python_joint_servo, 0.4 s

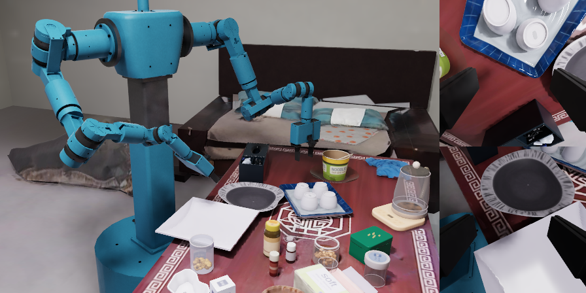R joints 149 -83 -24 98 29 -32 -146, 299 68 163, 5 67 -74, 100 -7 0, 72. L joints -104 -73 107 -104 -22 112 -13, 441 492 177, 1 0 -100, -14 -99 0, 72. Torso joints 188. Base. Camera 1494 -1005 875, -68 64 -34, 69 73 0
right.servo_j([2.598, -1.442, -0.425, 1.713, 0.510, -0.560, -2.542])
right.gripper.move(0.072)
left.servo_j([-1.823, -1.277, 1.866, -1.815, -0.376, 1.951, -0.233])
left.gripper.move(0.072)
torso.move(0.188)
base.move(0.000, 0.000, 0.000)

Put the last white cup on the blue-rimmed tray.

left.servo_j([-1.794, -1.251, 1.836, -1.864, -0.393, 1.972, -0.225])
base.move(0.000, 0.000, 0.001)
